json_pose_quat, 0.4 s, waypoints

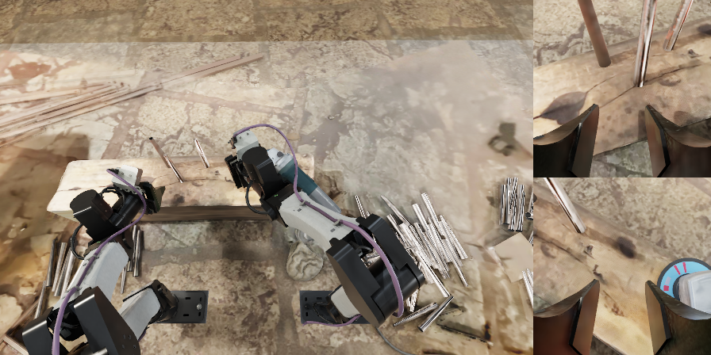R 371 35 118, 75 48 -46, 53 -85 -2, 47. L 313 288 104, 91 -25 -34, -27 -96 -3, 48. Camera 11 -44 808, 42 1 -91, 0 -100 -1
{"right": {"position": [0.371, 0.035, 0.118], "rotation": [0.152, -0.822, -0.228, -0.499], "gripper": 0.047}, "left": {"position": [0.313, 0.288, 0.104], "rotation": [0.067, 0.809, -0.122, 0.571], "gripper": 0.048}}

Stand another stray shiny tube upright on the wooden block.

{"right": {"position": [0.344, -0.025, 0.123], "rotation": [0.114, -0.871, -0.207, -0.431], "gripper": 0.048}, "left": {"position": [0.299, 0.309, 0.145], "rotation": [0.161, 0.789, -0.209, 0.556], "gripper": 0.055}}
